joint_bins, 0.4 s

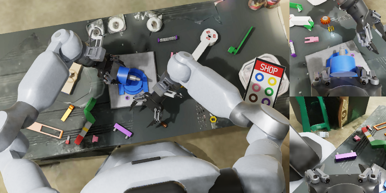R joints -38 66 -24 66 -11 21 -76, 265 -3 77, -42 60 -68, 81 59 3, 89. L joints 16 -65 39 -57 0 -7 67, 435 29 122, -25 -52 -82, -91 42 1, 64. Camera 118 1 1500, 16 -3 -99, -18 -98 0

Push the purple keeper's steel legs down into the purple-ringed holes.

153 149 98 97 133 140 128 255 128 128 128 128 128 128 128 63
